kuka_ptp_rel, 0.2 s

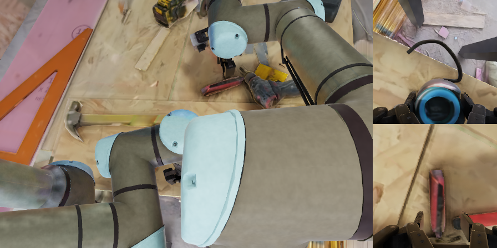R joints 104 -62 88 -116 -90 77, 597 22 96, -1 0 -100, 89 46 0, 57. L joints 25 -103 140 -125 -90 -97, 250 42 74, -2 3 -100, -53 85 4, 67. Camera 96 -67 781, 38 21 -90, 22 -97 -13

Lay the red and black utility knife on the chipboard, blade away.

R: GRIP(57.0)
L: PTP_REL {A1 0.01, A2 -0.18, A3 -0.18, A4 0.33, A5 0.00, A6 0.01}
L: GRIP(27.1)
